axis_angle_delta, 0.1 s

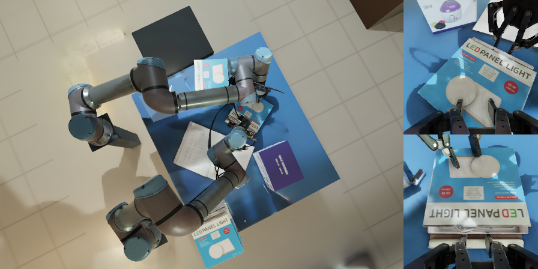R 698 -20 26, 29 17 -94, 50 -87 -1, 34. L 825 78 49, -19 -43 -88, -91 42 -1, 45. Camera 434 -78 1420, 4 8 -100, 89 -45 0

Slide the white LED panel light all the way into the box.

right position: 0.6 0.2 0.1; rotation: -0.30 -0.86 -0.41 0.2; gripper: 3.4
left position: 0.0 0.0 0.0; rotation: 0.35 0.88 -0.31 0.1; gripper: 4.5
